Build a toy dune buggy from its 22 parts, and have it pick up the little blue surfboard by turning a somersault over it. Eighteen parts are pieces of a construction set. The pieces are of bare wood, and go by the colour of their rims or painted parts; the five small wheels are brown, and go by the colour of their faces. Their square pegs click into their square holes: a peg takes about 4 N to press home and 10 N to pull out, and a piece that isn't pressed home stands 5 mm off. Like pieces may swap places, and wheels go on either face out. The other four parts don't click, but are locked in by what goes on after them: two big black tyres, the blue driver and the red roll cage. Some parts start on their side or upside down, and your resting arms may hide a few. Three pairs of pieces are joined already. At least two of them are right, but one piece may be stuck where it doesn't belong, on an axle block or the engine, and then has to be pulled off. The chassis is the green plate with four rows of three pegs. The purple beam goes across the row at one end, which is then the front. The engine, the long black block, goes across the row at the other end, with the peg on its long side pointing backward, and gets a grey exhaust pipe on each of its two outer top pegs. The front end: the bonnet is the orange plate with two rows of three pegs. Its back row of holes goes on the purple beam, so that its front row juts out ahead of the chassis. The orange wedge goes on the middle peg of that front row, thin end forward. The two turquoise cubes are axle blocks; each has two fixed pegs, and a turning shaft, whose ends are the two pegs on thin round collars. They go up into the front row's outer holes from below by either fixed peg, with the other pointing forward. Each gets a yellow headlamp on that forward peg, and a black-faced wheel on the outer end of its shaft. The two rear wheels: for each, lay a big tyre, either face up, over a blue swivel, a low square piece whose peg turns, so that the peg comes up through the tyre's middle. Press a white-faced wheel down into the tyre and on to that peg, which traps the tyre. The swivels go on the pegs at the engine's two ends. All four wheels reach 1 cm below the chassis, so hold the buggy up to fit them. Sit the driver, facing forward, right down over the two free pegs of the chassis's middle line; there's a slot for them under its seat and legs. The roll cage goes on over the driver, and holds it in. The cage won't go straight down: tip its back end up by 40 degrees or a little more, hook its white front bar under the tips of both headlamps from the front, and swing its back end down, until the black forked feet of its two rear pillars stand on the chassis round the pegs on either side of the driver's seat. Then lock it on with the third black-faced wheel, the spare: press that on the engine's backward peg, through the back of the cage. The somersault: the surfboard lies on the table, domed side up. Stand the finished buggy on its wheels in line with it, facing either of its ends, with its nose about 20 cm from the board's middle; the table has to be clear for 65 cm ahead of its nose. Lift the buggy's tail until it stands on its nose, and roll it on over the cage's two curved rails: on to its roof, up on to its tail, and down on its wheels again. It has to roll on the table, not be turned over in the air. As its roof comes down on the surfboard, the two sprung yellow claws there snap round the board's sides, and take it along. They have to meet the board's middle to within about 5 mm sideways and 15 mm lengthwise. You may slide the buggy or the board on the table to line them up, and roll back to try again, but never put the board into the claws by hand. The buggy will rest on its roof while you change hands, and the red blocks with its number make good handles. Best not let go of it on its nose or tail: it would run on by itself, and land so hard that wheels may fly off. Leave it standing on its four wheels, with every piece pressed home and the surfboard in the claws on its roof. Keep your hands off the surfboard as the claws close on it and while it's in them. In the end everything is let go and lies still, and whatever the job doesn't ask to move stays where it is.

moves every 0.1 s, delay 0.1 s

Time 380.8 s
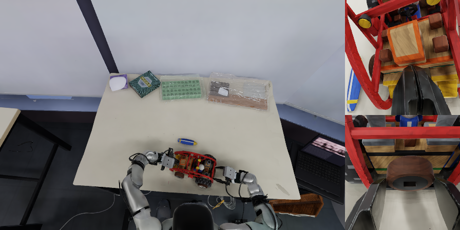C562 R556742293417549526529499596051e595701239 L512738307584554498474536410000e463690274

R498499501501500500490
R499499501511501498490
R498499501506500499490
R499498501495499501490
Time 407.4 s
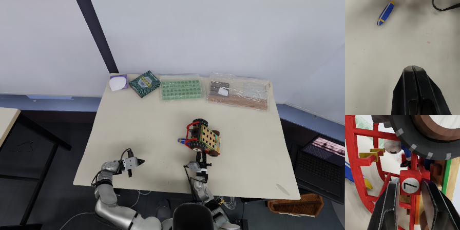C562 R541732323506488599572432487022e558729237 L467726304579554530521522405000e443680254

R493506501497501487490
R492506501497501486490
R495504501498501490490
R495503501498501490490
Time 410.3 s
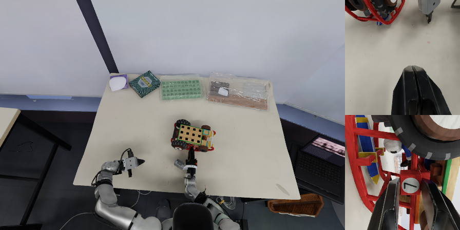C562 R528736326505500600505400500022e551726247 L467726304579554530521522405000e443680254

R499507498496500496490
R500507498496500499490
R501507498497500499490
R501507498497500500490
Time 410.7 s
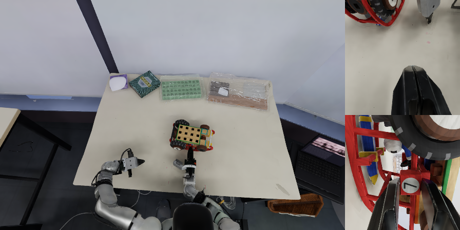C562 R527736326505501600499400501022e550725248 L467726304579554530521522405000e443680254

R501507498497500500490
R501507498497500500490
R501507498
R501506499
R501505499
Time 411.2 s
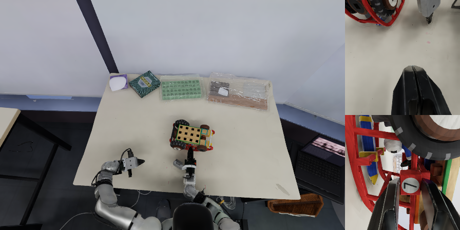C562 R527736326505501600499400501022e550725248 L467726304579554530521522405000e443680254

R500505499
R500505499
R501505499
R500505499
R500504499
R501505499
R500504499
R501504499
R501505499
R501504499497500500519
R501503499496500500519
R499500494494500500513
R496492491495499501500
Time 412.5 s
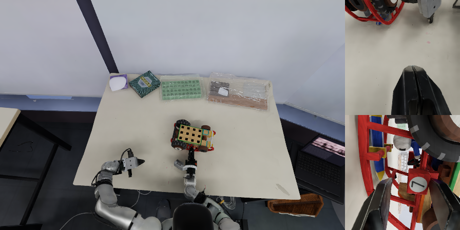C562 R529738325507508599499400508041e552725248 L467726304579554530521522405000e443680254

R496489483494499501500
R495488480494498501500
R494487482496498501500
R493478488503498501500
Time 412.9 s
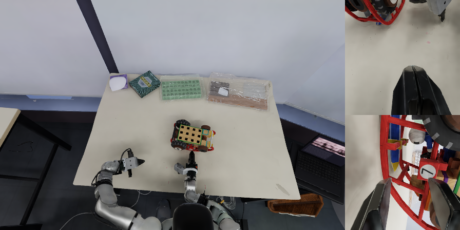C562 R529742318507526596500403526040e554726247 L467726304579554530521522405000e443680254

R492472493507498501500
R493473494508498501500
R493473496508498501500
R493473498509498501500
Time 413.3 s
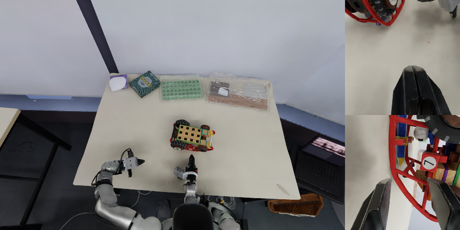C562 R528740313507529596500404529040e556726246 L467726304579554530521522405000e443680254

R494474498509498501500e498501497
R494475498509498501500e497503494
R494474500509499501500
R494473504510499501500
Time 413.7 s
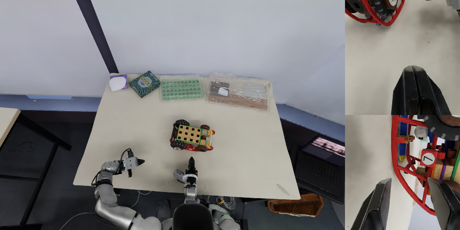C562 R528739310507530595500405530040e556727244 L467726304579554530521522405000e443680254

R495476505509499501500
R494478506509498501500
R494478506510498501500
R494479506510498501500
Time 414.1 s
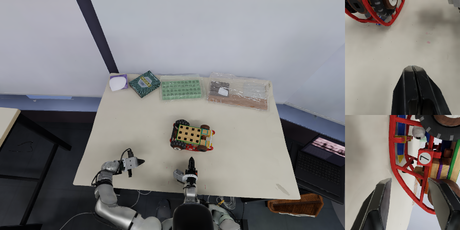C562 R528738310507530595500405530040e556727244 L467726304579554530521522405000e443680254

R495479506510498501500
R496484505507498501500
R497489503504499501500
R500495502
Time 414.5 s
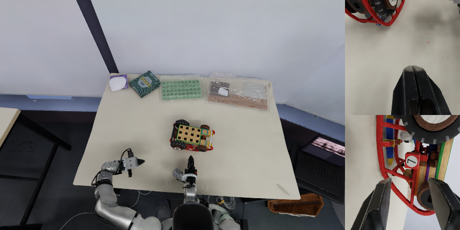C562 R527734312505523597500403524040e556726245 L467726304579554530521522405000e443680254

R501498501
hold
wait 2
R519499500 L513501501507498504540
R538498501 L525502503515496508540
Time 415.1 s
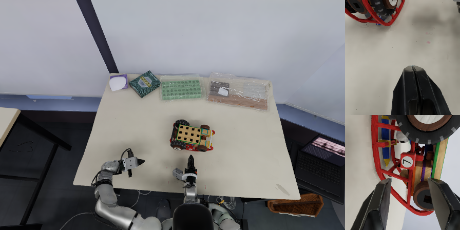C562 R528732312505522597500402522040e560726244 L468725305578554532522525406010e442679253

R559497500 L541506501522495512531
R566495500 L549511500525495515512
R570493501 L553510500527494517500
R571492502500499503500 L554508502529494518500
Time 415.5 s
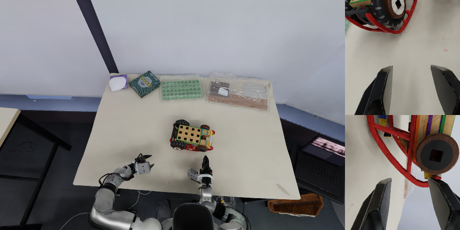C562 R552732311507523597498403523040e576722237 L482727306566552554523554419042e442676251

R560492503501499504500 L554505503530494518500
R552491504501500504500 L554502504532494518500
R537492505502500504500 L552499505533493518500e530529553
R531493504 L549498505533492518500e543543553
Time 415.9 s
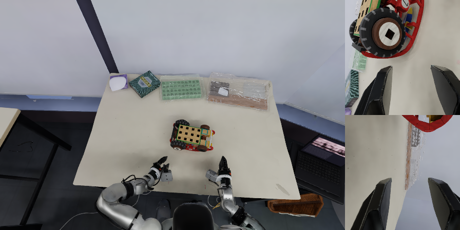C562 R570730310505523597500403523040e588714229 L502731306552542574513582444042e450681261

R519497502 L547493509534491517500
R512498501 L547490511535492516500
R507500501 L531492518530492514500
R507501500 L519494524525493511500
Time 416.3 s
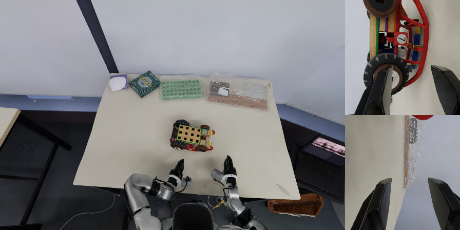C562 R574730311504522598502402521040e590712227 L520734307541522589501597476042e467696274

R507501500 L508496526516495507500
R506501500 L509499522509498502500
R505501500 L505498514505500500500e504503500
R503501500 L506497506502502499500
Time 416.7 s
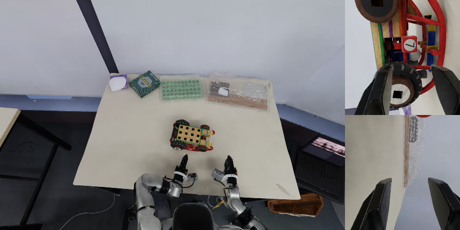C562 R575730311505522597502402522040e591711227 L521734315533513593495599488042e475702275

R502500500 L505494501502502498500
L505494500502502499500
L505494500502502499500
L504495499
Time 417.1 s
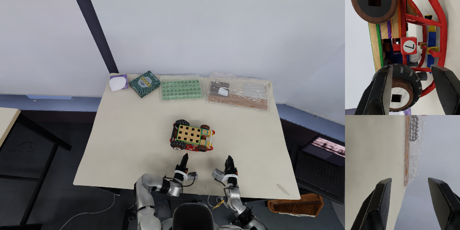C562 R575730311505522597502402522040e591711227 L522734315534512593495599489042e475702274

L504496499
L503497500
L501498500
hold
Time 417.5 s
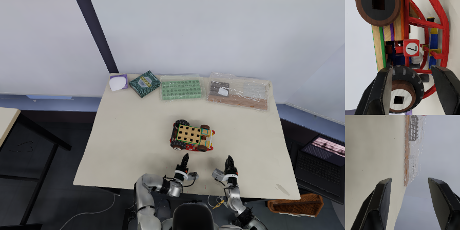C562 R575730311505522597502402522040e591711227 L522734315535511593496599490042e475702274

hold
hold
hold
L505502508503500499500
L510504515505500499500
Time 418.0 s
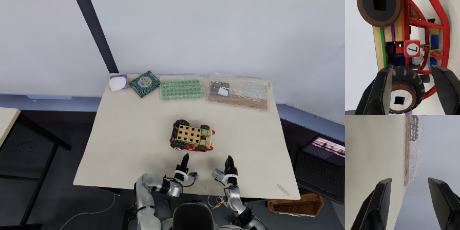C562 R575730311505522597502402522040e591711227 L523733315535510593496599490042e475702275

L508504514504500500500
L504504514503500500500
L503504513503500499500
L504503514503500499500
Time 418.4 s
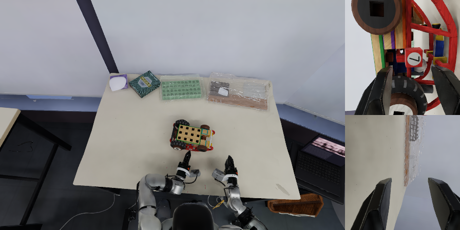C562 R575730311505522597502402522040e591711227 L526734320536505593498600496042e479703275

L503503510
L501504508502500500500
L502502507
L503503508502500500500
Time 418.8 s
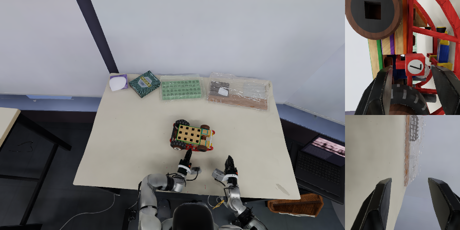C562 R575730311505522597502402522040e591711227 L527734323536502593500600498042e481704274

L502504507
L501503507502500500500
L500503505
L501503503
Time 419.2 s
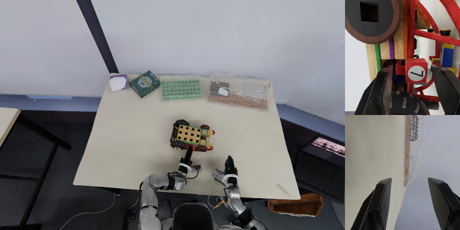C562 R575730311505522597502402522040e591711227 L528734326536500593500600500042e482704274

L500503501
L500503500
L499503500
L499503500
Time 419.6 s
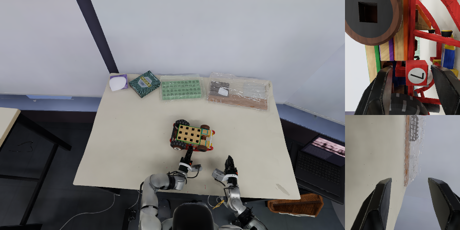C562 R575730311505522597502402522040e591711227 L529735326537499593500600501042e483704274

L499503500
L499502500
hold
hold
L500501500500499500466
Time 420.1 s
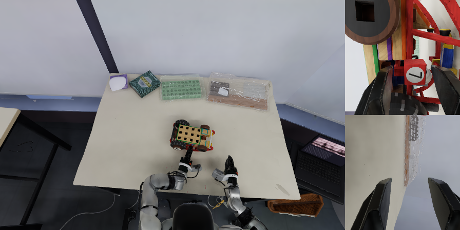C562 R575730311505522597502402522040e591711227 L528735326537500593500600501042e483705274

L500501500500499500466
L499500500500499500479
L499499500500500499488
L499499500500500499488
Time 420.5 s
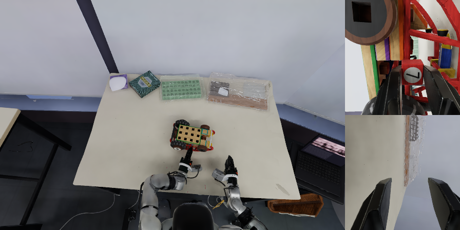C562 R575730311505522597502402522040e591711227 L528736326536500593499600500021e483705274

L499499501500499500488
hold
hold
hold
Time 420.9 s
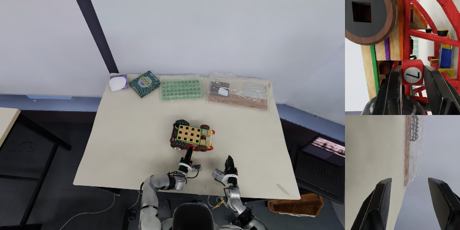C562 R575730311505522597502402522040e591711227 L528735326536500593500600500022e483705274

hold
L495498501499500493490
L491496501498500486490
L488492502497500480490
L487489503498500479490
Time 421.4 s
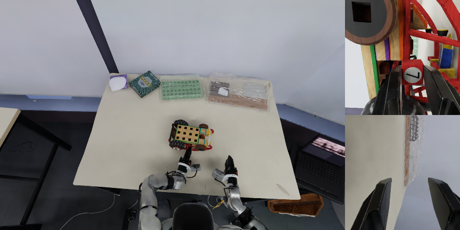C562 R575730311505522597502402522040e591711227 L526734327536498593513599497022e479705274

L486488502498500479490
L486489502498501479490
L486488502497501479490
L486488502497501479490
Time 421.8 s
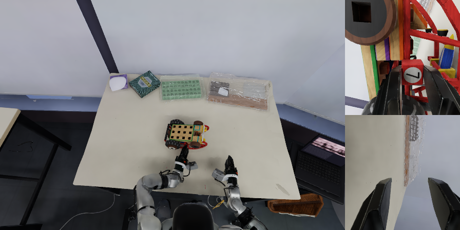C562 R575730311505522597502402522040e591711227 L522731328534494594533594494022e474705273

L485489502497501478490
L485489502497500478490
L485489502497500478490
L485490503497501478490
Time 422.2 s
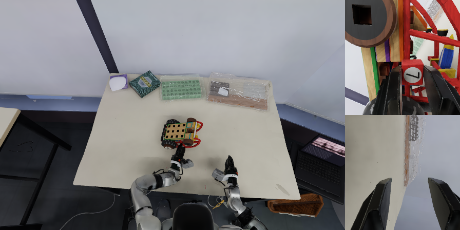C562 R575730311505522597502402522040e591711227 L515728329532490594556582490022e468705271

L484491503497501478490e486506489
L484491503497501478490e487507489
L485491503497502478490
L484493503497502479490
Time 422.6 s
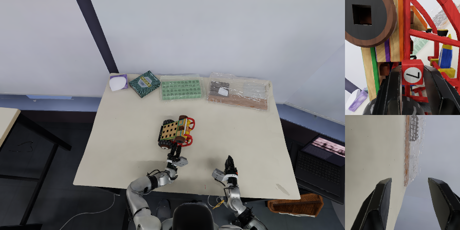C562 R575730311505522597502402522040e591711227 L509726330528487595575565487022e463707267

L483493503497502478490
L483493503497502478490
L483494503497501478490
L482494504497501478490
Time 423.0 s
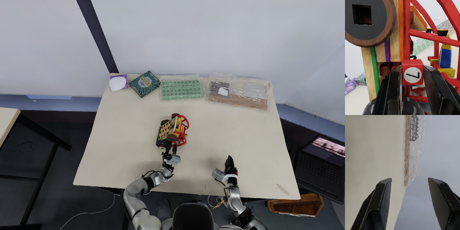C562 R575730311505522597502402522040e591711227 L502724331525485596588544484022e460708265

L482494504497501478490
L482493503497502478490
L481492503497502478490
L481492503497502478490
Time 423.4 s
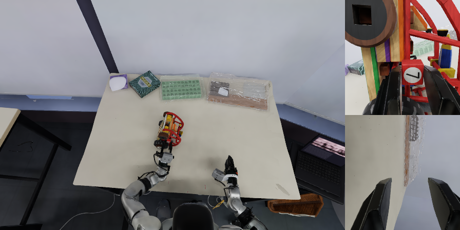C562 R575730311505522597502402522040e591711227 L496723333521484596596524483022e458709262

L480492503497501478490
L480492503497501478490
L480492503498502478490
L480492503498502478490
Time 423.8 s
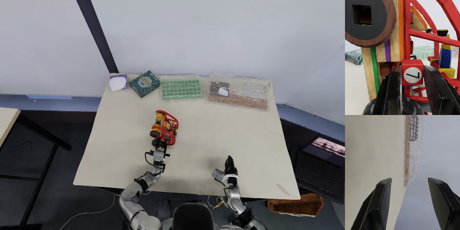C562 R575730311505522597502402522040e591711227 L488721334516484597598495483022e455710260

L479494503498502478490
L479495503497501478490
L479496503497501478490
L479497503498501478490e496505490
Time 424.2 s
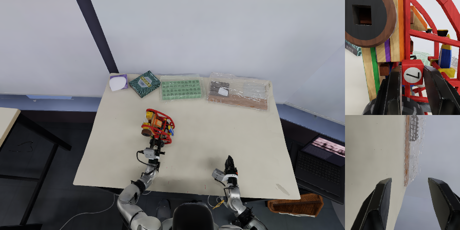C562 R575730311505522597502402522040e591711227 L480719336512485598594470484022e454710257

L479499502498502478490e496506489
L479499503498502478490
L481501504498502479490
L481503503498502479490
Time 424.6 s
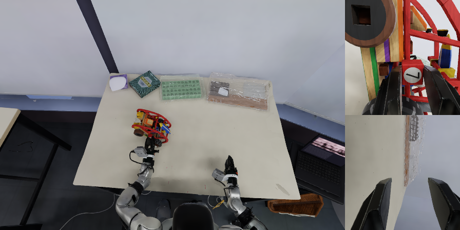C562 R575730311505522597502402522040e591711227 L472720337508486599585449486022e452711255

L481505503498502480490
L481507503497502479490
L482508503497502480490e503510491
L483510503497502479490e505513490
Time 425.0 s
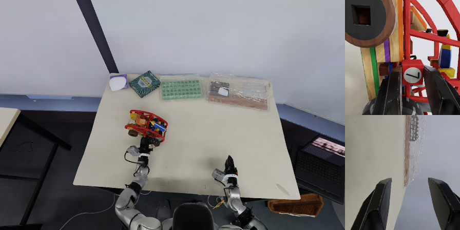C562 R575730311505522597502402522040e591711227 L464723339504489599567426489022e452713253

L483510503498502480490
L485511503497503481490
L486512502497503480490
L489512501497503480490
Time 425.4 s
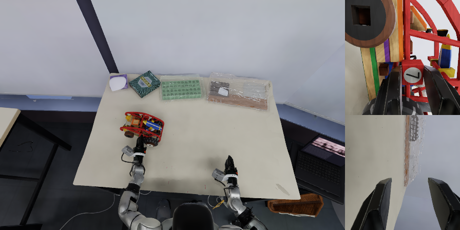C562 R575730311505522597502402522040e591711227 L457727340502493600547412493022e455717251

L493511501498503480490
L496510500498503480490
L498508500499503482490
L497506500499502485490
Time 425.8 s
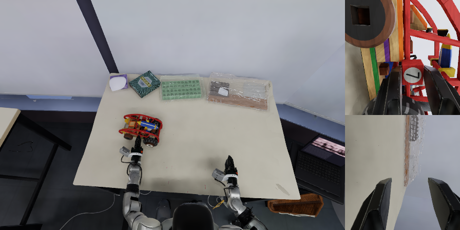C562 R575730311505522597502402522040e591711227 L455731341502497600526403497021e458719250

L495505500499500488490
L496505500499500489490
L499502501500501494490
L500502501499501494490
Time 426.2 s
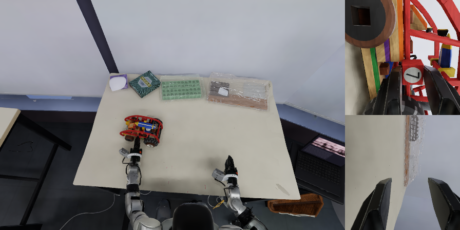C562 R575730311505522597502402522040e591711227 L453734341501499600510400499021e460721251

L501503501499501494490
L500504500499501493490
L501504500499502494490
L503502500499502497490
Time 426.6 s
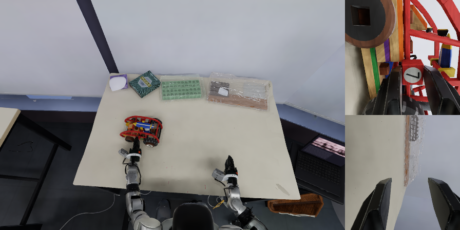C562 R575730311505522597502402522040e591711227 L452736341501501600500400501021e461721252

L503501501e506503502
L504502501e506503501
L503501500
L503501500
